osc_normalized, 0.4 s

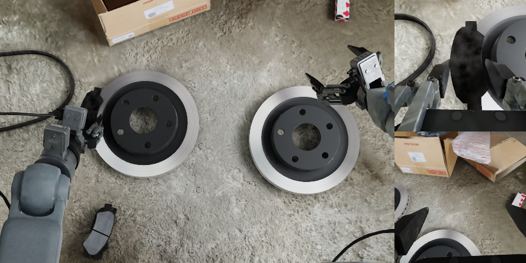R 423 -332 231, 79 22 -57, 26 -96 0, 101. L 510 155 67, 58 -33 -74, -50 -87 -1, 47. Camera 135 28 1331, 20 -7 -98, -31 -95 0

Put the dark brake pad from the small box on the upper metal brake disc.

[0.000, 0.000, 0.000, 0.000, 0.000, 0.000, -1.00, 0.057, -0.022, -0.136, -0.001, -0.006, 0.000, 0.95]
